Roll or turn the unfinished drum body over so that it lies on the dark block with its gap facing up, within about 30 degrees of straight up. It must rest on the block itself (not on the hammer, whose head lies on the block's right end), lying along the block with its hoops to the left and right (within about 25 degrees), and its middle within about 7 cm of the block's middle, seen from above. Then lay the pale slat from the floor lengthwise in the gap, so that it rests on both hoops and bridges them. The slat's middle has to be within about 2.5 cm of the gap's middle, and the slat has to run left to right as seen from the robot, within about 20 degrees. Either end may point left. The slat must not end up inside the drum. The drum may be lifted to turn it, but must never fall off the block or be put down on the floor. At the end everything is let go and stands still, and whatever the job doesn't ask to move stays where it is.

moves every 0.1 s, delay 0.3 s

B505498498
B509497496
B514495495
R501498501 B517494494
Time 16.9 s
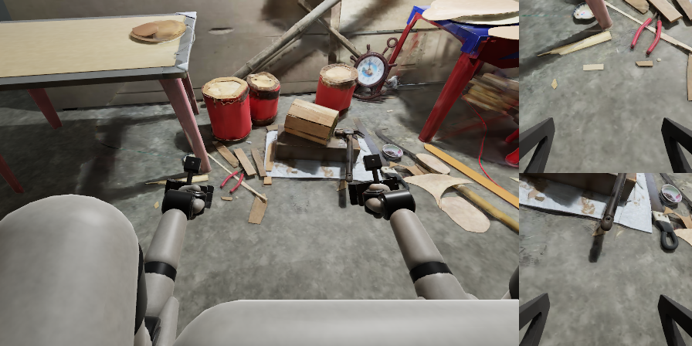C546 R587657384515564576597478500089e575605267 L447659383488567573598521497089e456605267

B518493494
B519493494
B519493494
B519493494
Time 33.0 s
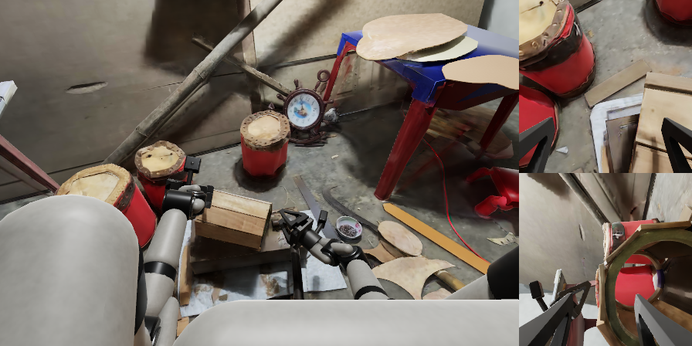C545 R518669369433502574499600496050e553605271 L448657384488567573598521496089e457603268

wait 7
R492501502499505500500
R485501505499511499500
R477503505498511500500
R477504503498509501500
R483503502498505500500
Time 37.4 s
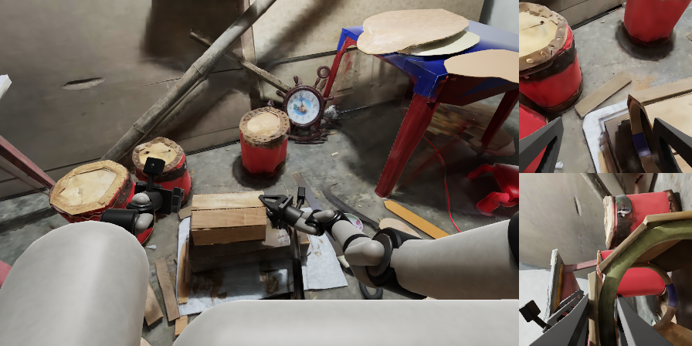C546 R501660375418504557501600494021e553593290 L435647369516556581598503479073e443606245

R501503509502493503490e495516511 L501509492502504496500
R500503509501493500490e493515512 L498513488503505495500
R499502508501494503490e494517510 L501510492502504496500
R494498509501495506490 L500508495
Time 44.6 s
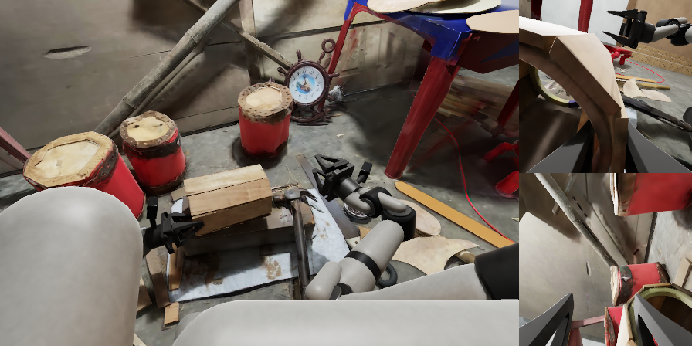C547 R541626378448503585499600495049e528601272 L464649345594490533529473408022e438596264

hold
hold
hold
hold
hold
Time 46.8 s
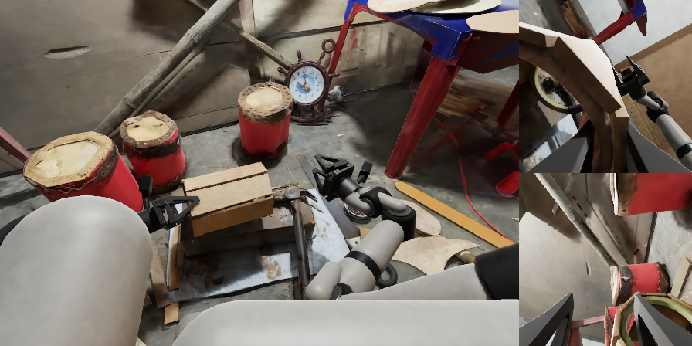C547 R541626378448503585499600495049e528601272 L464630350586497550519410461022e418576256

L497481515487497487490
L500482515487497486490
L500483515487497486490
L499485515488497486490
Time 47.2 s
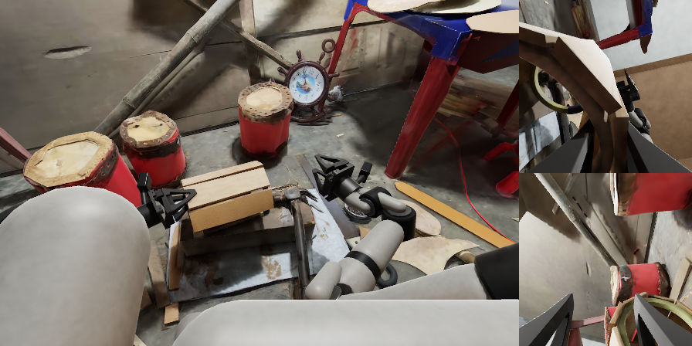C547 R541626378448503585499600495049e528601272 L462628353584500554509401486022e418573259

L498487516488497486490
L498491517488496485490
L499493517488496485490e515512517
L500497517488496485490
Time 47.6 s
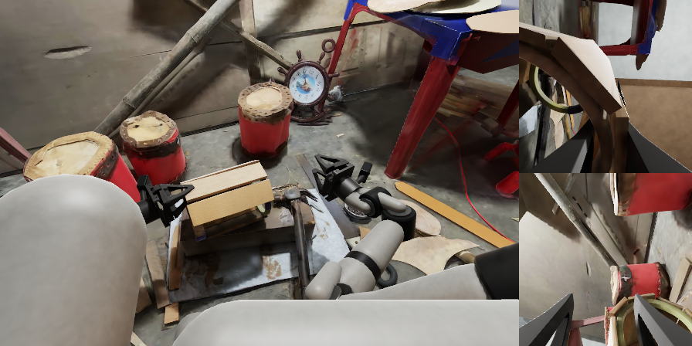C547 R541626378448503585499600495049e528601272 L460628356582503558496401510022e420574264

L500498517489496485490
L500493516495496489490
L504490513502498492490
L504491511504499494490
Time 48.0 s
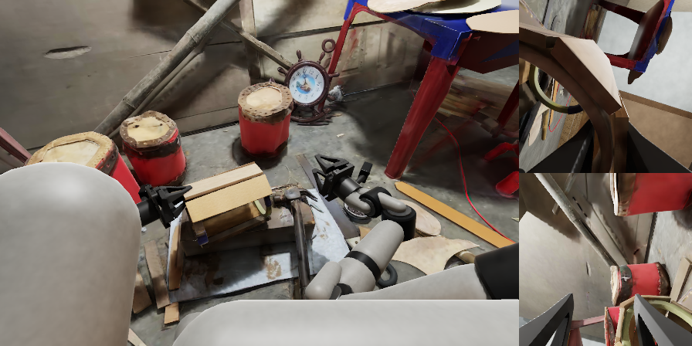C547 R541626378448503585499600495049e528601272 L457634359579506561482407533022e426578270

L502494509504498495490
L502492509504498495490
L502494508504498495490
L503495508503498496490
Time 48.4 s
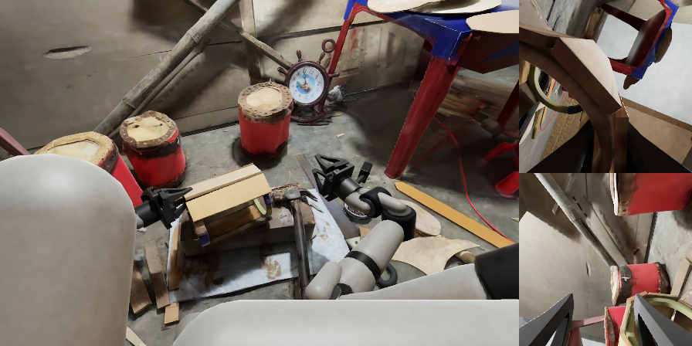C547 R541626378448503585499600495049e528601272 L458636360579505561479408534022e430580275

L503494508503498496490
L503496506503499496490
L503498506503498497490
L503497506502498497490
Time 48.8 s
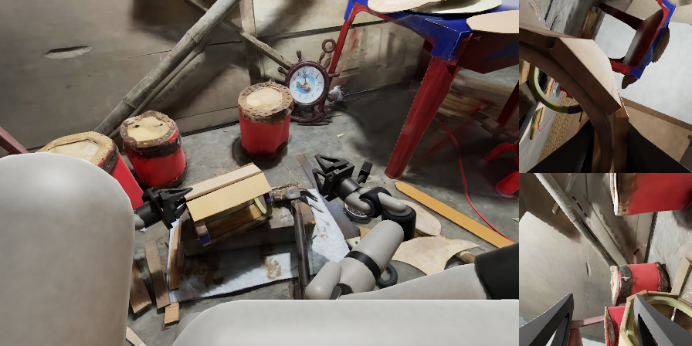C547 R541626378448503585499600495049e528601272 L457637360579503561478408534022e432581276

L501496506502498497490e503498505
L502497504502499497490
L502496504502498497490
L503496504502498498490
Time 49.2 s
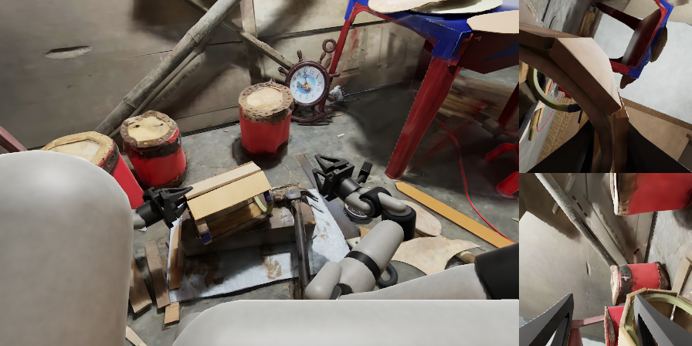C547 R541626378448503585499600495049e528601272 L458637361579502561477408533022e433581278

L501495505503498498514
L500496503502499498508
L501497503501499498506
hold
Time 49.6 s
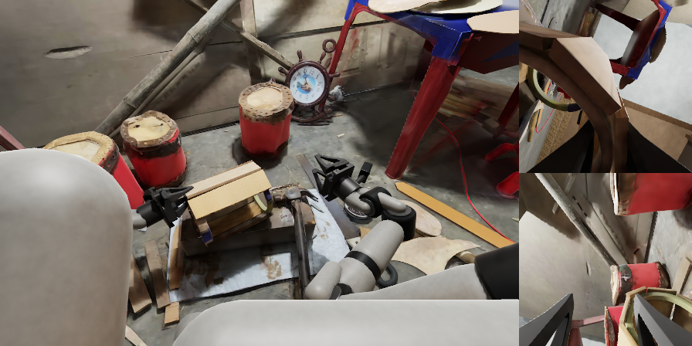C547 R541626378448503585499600495049e528601272 L458637362579501561477408532023e434581278

hold
hold
L500500500500500500521
L500500500500500500521
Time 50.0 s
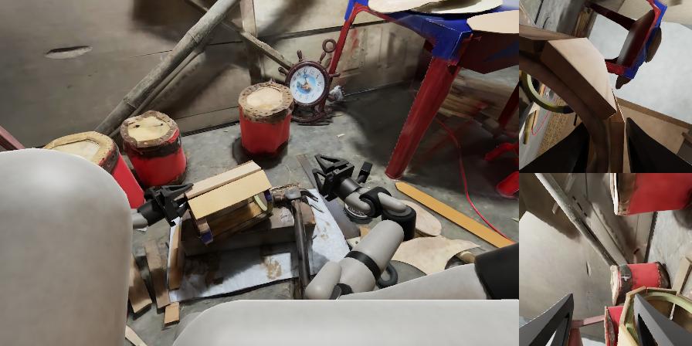C547 R541626378448503585499600495049e528601272 L458636362578499562475408530030e434581279

L499502499500500501512
hold
hold
hold
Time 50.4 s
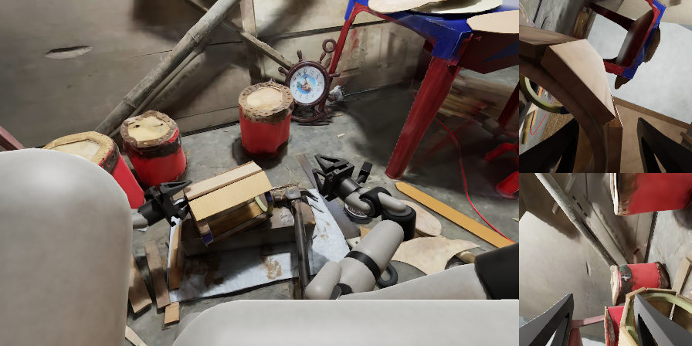C547 R541626378448503585499600495049e528601272 L458636362578499562474408530049e434581279

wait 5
L505498491508501508500
L511495482516501517500
L509498472519501520500e461489446
L503504471519500520500
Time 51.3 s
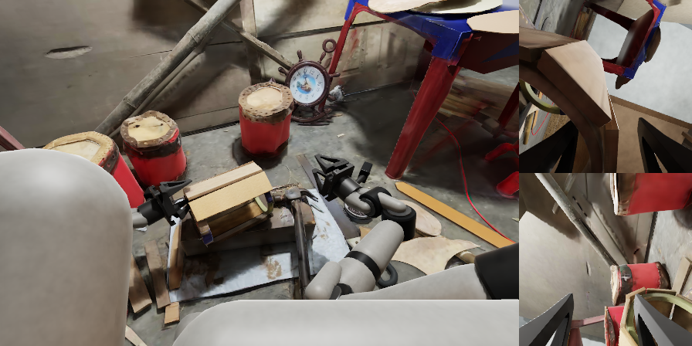C547 R541626378448503585499600495049e528601272 L459635363578499562477407527049e432581276

L505505475521501517500
L507503479524502515500
L507505481525502515500
L508507481524502515500
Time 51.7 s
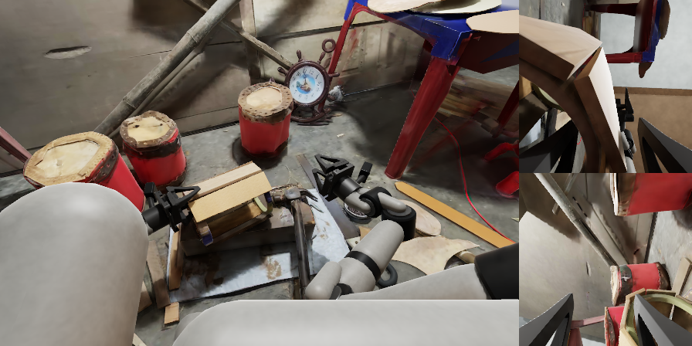C547 R541626378448503585499600495049e528601272 L465633353579502562505400496049e420578258

L508509482524502514500
L507510483524502514500
L508511484524502514500
L509511485525502514500
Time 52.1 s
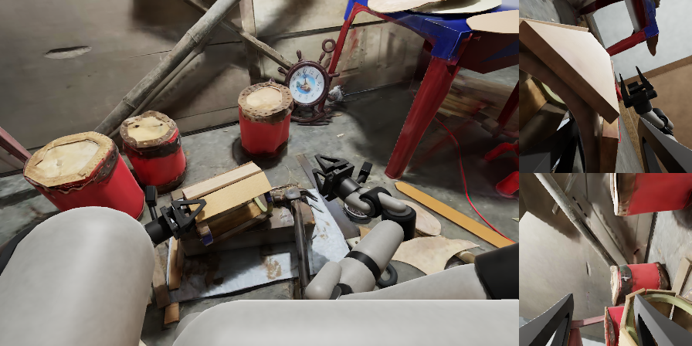C547 R541626378448503585499600495049e528601272 L468636347580498560526412461049e418579250

L508513488525502514500
L506517489524501514500
L505517491524501514500e524530491
L506517491525502514500e527531494
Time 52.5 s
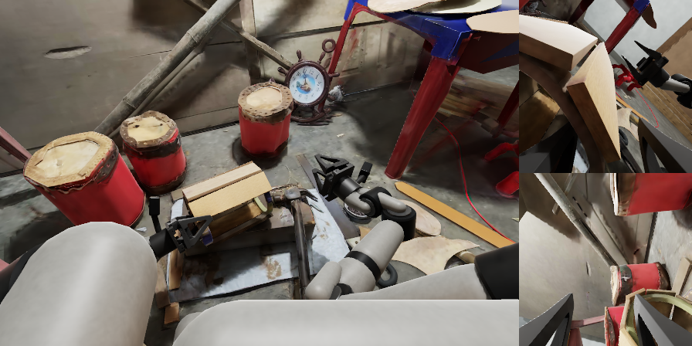C547 R541626378448503585499600495049e528601272 L471641341582495557542439433049e422585245

L503519495525502514500
L503521498524502514500
L502516502521501512500
L502510505520501510500
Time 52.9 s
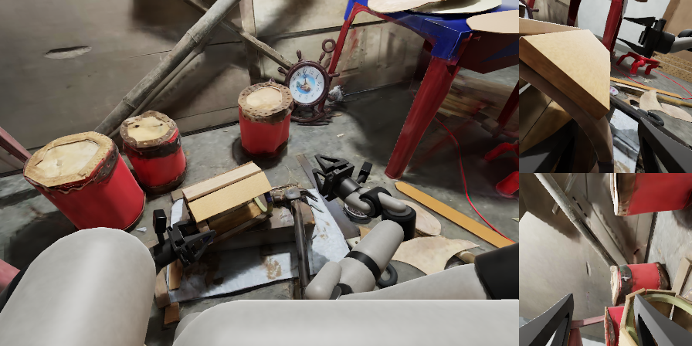C547 R541626378448503585499600495049e528601272 L472648337585493553550476417049e431596244

L502508503514501507500
L503507502508501505500
L503503502504501503500
L500501502
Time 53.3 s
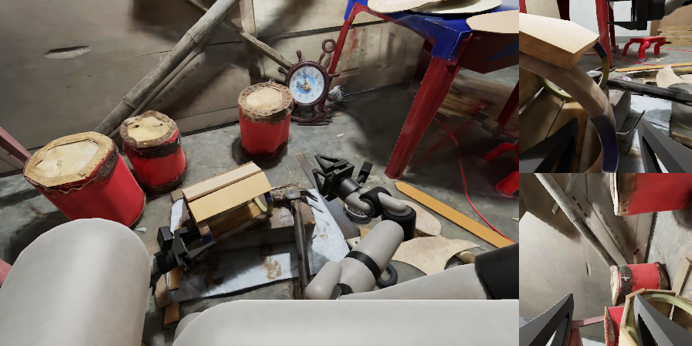C547 R541626378448503585499600495049e528601272 L471654337586493551551504414049e441603248

L500501501501500500460
L500501500500500500460
L500501500500501501465
L500501500500501501485
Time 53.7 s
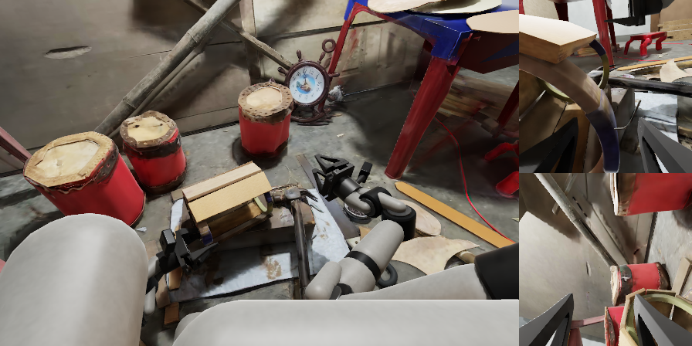C547 R541626378448503585499600495049e528601272 L472655337586492550551511415036e444604251

L499502500500500500487
L499501501500500500487
L499501501500500500487
hold
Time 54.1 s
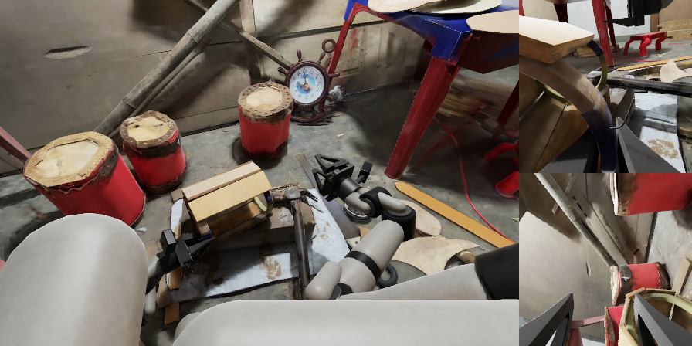C547 R541626378448503585499600495049e528601272 L472654337587492549550511414014e444604251

hold
hold
hold
L499489500
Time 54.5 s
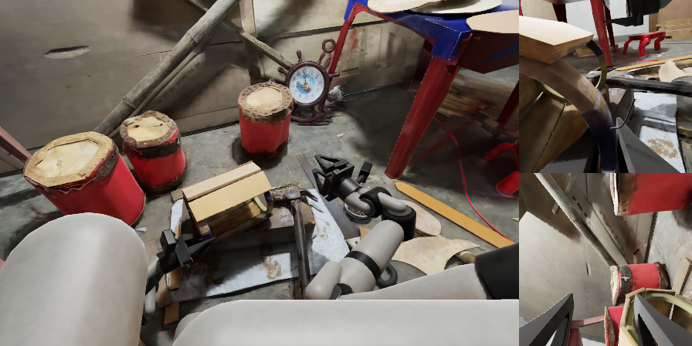C547 R541626378448503585499600495049e528601272 L472655337587492549550511414014e444604251

L499477500
L499471501494501496490
L500469503488503492490
L500474504487503490490
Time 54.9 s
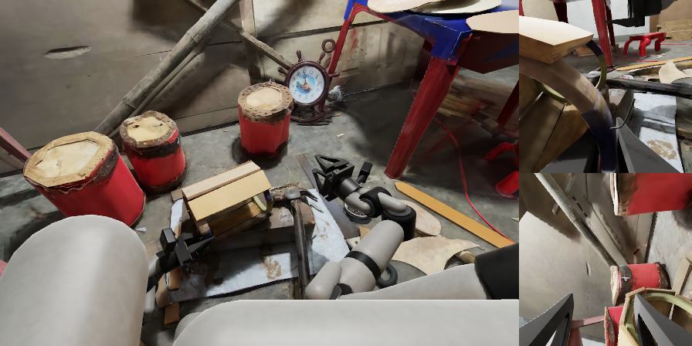C547 R541626378448503585499600495049e528601272 L472652337586493550550509414014e441602248

L500479503487503490490
L500483505486503489490
L501484505486504490490
L500484508487504490490
